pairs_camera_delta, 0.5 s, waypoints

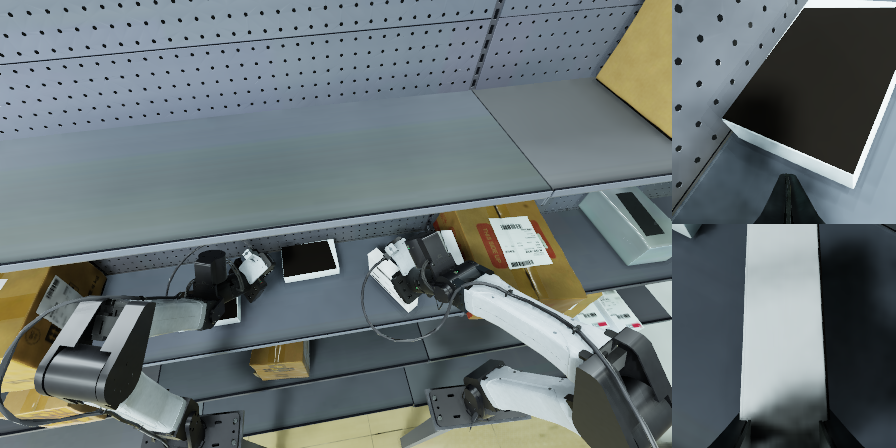R 158 135 791, -27 13 95, 79 -53 30, 27. L -179 121 857, 57 -23 79, 65 72 -26, 0. Camera 807, -2 -62 -78

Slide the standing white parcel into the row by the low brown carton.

R: position x=+60 y=-31 z=+11 rotation rx=+6.6 ry=+18.3 rz=+19.5 grip=-27 | L: position x=+0 y=-2 z=-1 rotation rx=+0.4 ry=+0.1 rz=+0.0
